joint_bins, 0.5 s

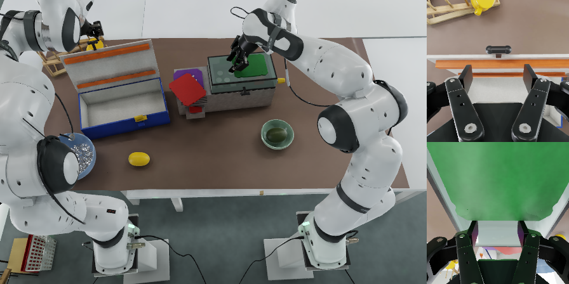R joints 20 15 0 -98 32 118 92, 587 -60 208, -3 47 -88, -100 -9 -1, 55. L joints -11 -13 9 -114 7 125 -14, 590 456 348, 39 9 -92, 22 -98 0, 66. Camera -230 27 1163, 44 -1 -90, -2 -100 0

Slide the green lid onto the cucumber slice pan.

122 124 124 123 129 124 119 162 128 128 128 128 128 128 128 193
